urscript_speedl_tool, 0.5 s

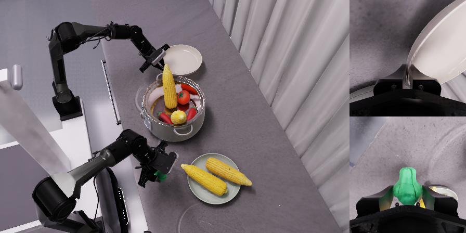R -48 977 393, 33 94 -6, 45 -11 88, 53. L -49 1010 899, 56 81 -17, 73 -39 56, 5. Camera 1073, 0 84 54, 100 0 0

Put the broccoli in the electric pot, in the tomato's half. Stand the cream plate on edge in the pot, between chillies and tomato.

speedl(in_tool([0.001, 0.001, 0.001, 0.00, 0.00, 0.00]), a=5) # right
rq_move(218) # right
speedl(in_tool([0.000, 0.000, 0.000, 0.00, 0.01, 0.00]), a=5) # left
rq_move(255) # left
